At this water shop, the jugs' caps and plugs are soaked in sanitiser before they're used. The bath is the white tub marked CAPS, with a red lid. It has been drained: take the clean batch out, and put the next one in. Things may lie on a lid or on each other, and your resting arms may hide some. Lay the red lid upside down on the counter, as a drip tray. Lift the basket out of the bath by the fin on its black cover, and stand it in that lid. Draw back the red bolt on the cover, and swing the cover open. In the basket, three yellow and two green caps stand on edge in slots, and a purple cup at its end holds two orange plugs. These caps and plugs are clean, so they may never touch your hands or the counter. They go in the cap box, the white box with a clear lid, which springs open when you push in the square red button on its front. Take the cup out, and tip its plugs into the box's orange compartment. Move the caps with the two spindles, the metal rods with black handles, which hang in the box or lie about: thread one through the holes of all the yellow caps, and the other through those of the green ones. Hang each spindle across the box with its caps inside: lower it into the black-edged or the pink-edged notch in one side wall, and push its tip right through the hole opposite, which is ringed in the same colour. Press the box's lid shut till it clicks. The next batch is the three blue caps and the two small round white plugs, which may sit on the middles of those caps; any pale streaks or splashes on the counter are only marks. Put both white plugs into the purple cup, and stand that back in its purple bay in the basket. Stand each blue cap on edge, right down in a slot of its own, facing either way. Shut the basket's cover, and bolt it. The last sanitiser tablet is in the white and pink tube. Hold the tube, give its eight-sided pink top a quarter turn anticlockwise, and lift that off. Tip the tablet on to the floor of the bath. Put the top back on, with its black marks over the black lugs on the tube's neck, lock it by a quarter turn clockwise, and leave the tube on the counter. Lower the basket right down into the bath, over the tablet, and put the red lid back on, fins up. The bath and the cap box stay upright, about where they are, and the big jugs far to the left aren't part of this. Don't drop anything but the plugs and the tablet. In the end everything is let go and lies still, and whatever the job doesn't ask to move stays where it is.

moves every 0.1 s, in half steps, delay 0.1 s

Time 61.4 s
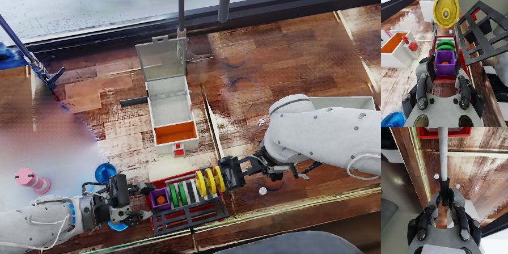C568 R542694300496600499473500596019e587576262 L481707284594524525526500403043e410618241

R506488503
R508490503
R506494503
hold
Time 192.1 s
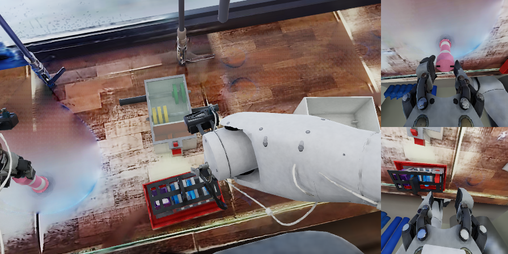C568 R516686298494598517589497545055e573573258 L400693295501600501600498510041e435583241

R507494519516466503500 L551460508509508493490
R507494521518466503500 L563470512511508492490
R509494522517468505500 L569474513511510492490
R507494519515468506500 L567474513511510492490
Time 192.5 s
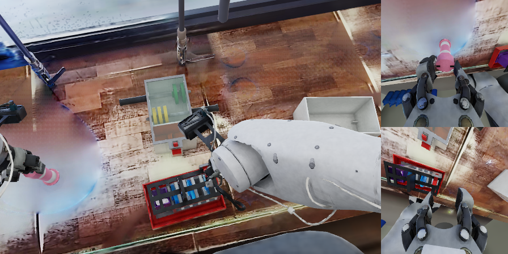C568 R516684301487596525577493563055e575571256 L411688297507599508600493505041e438578237

R507494519515468506500 L567474513511510492490e508474475
R507494519515466506500 L567476513509510491490e504476474
R507494519513466508500 L569478513511510492490
R509494522513468510500 L567478513511508492490
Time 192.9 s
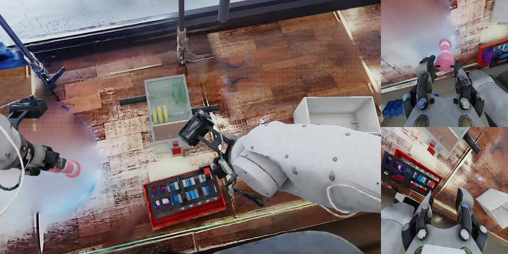C568 R517683306473591531557489582055e581571255 L426683300514598516599486497041e441572232

R509494522513468510500 L567480511509508491490
R507494519513468510500 L569482513511510492490
R507494519512468512500 L571484513512510490490
R507494519510468514500e545514511 L571486511510510489490
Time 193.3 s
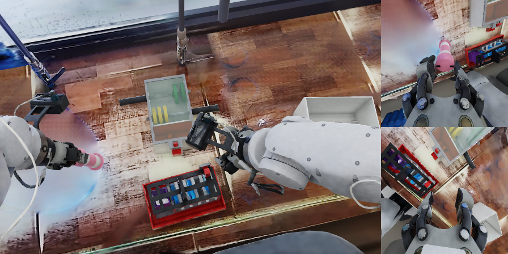C568 R517682309460586531538485591055e587572255 L439680302521596521598481490041e443570229

R507494519508468513500 L569486511510510489490
R507494521508470515500 L571486511510510489490e496494489
R507494521508470515500 L571486513510510489490e493496491
R507496521508468515500 L571486513510510489490
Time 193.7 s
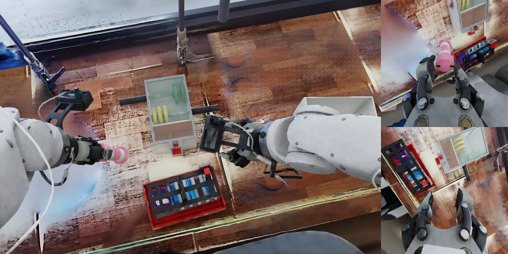C568 R518680313443579524513480597055e596576259 L454677305530592527595474481041e444568228

R506496523505468517500 L569486511510510489490
R508496524503470517500 L569486511510510489490
R508496524503470517500 L571488511510510489490
R506496523503468517500 L571490511510510489490
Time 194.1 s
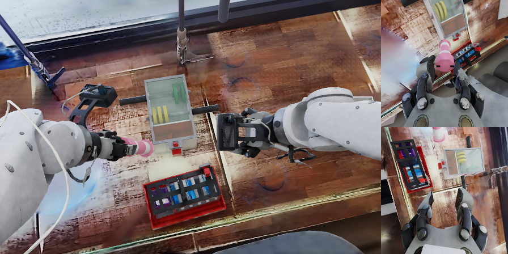C568 R518678315432572512493477597055e601582263 L467675307537588531592470474041e444568228

R506496523503468517500 L573492512510510489490
R504496523503468519500 L571494511508510489490e494508509
R504498515500484510500 L573498510508510487490e492512513
R502502511 L571498513508510487490
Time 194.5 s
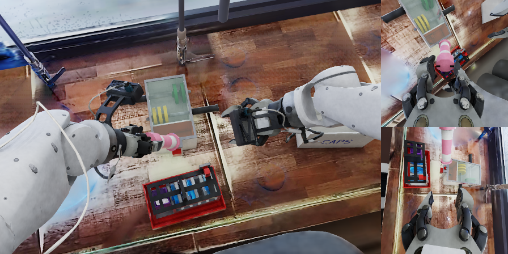C568 R519677319423564499477474594055e605589268 L483673310547581534587464465041e446569230

L571498511508510487490
L571498511508510487490
L571498511508510489490
L571500511508512489490
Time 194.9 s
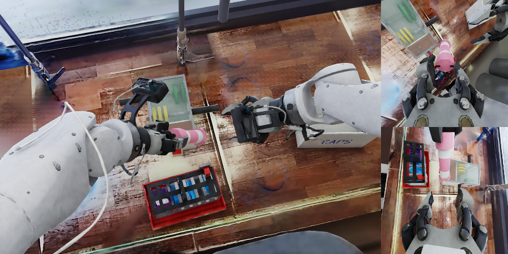C568 R519677319423564499477474594055e605589268 L495673312555576535582460459041e446571233

L543498507505508493490e497514516
L534492505503504496490e497506508
L535482508503502496490
L541480507
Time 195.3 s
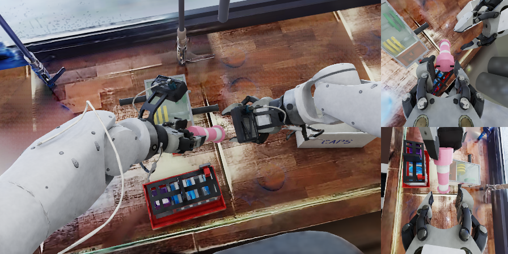C568 R519677319424564499477474594055e605589269 L505671313560572534578457455041e448573235

L530482503
L522480503
L515482504
L514486504
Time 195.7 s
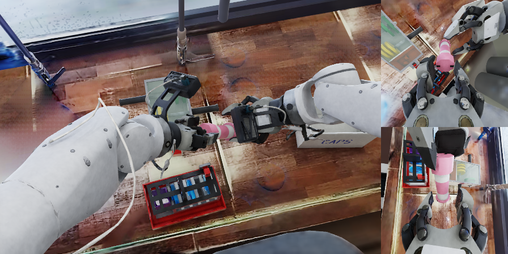C568 R519677319424564499477474594055e605589269 L509669313560572534578457454041e449572235

L512488502
L510488502
L510488504
L510488504
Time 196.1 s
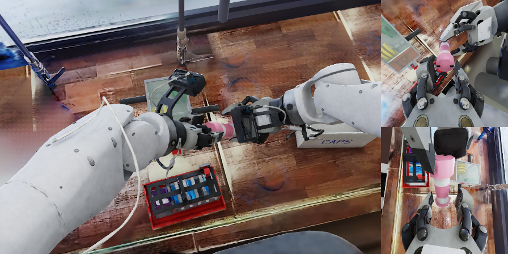C568 R519677319424564499477474594055e605589269 L512667313560572534578457454041e450571234

L508490503
L504492503
L502496502
L500496502
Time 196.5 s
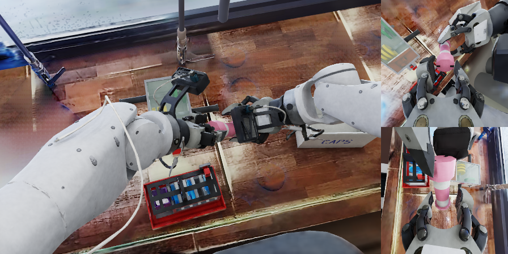C568 R519678319423564499477474594055e605590269 L512666314560572534578457454041e451571234

L500496502
L500498502
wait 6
R499502496499500504500
R497504491497500508500
R498502489497500506460
R499500494498500502460
R498498498500500502460
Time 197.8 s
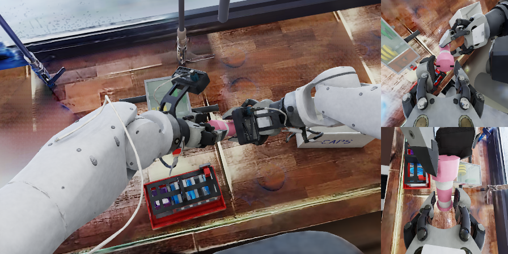C568 R519678318422563498478475594033e606591269 L512666314560572534578457454041e451571234

R500498500500500502468
R500498500500500502468
R500498500500500500468
L500498500478474486490
L500500500456448473490
